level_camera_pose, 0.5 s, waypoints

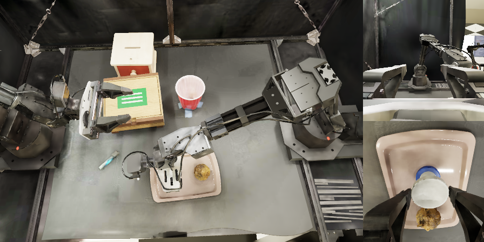R -33 761 188, 1 100 -1, -10 1 99, 53. L -136 532 300, 95 -32 1, 0 -1 -100, 62. Camera 818, -1 90 43, 100 1 0
R492690297501600499490501599053 L466633325595468501500499400062

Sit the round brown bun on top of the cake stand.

R492691297501600500490501599062
